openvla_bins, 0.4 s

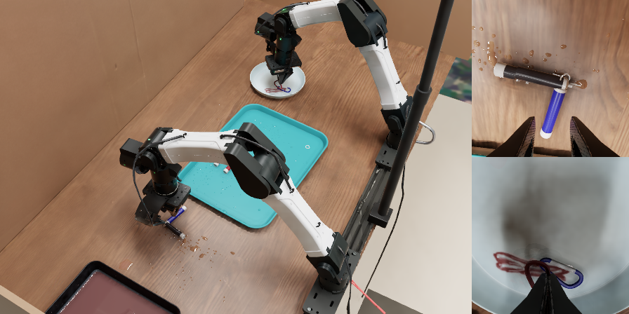R 145 -248 1647, -3 64 77, 96 -19 19, 3. L -167 136 1293, 2 66 75, -89 -34 32, 28. Camera 1120, 0 -66 -76

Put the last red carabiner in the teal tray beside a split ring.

127 125 100 132 134 142 0 132 123 137 128 151 154 75
